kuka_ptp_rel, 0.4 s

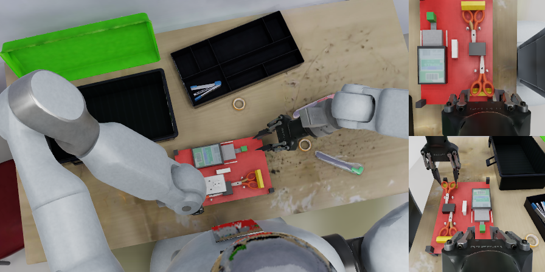R joints 12 24 -97 109 38 -1 -26, 292 -135 120, 2 67 -75, 100 -3 -1, 28. L joints -24 -78 115 -122 -98 32 -28, 192 49 71, -1 -9 -100, -100 2 0, 50. Camera 95 49 1343, 20 -4 -98, -21 -98 0

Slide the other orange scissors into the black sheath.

R: GRIP(28.4)
L: PTP_REL {A1 -0.37, A2 -1.23, A3 0.73, A4 0.58, A5 0.24, A6 -2.42, A7 0.96}
L: GRIP(8.1)
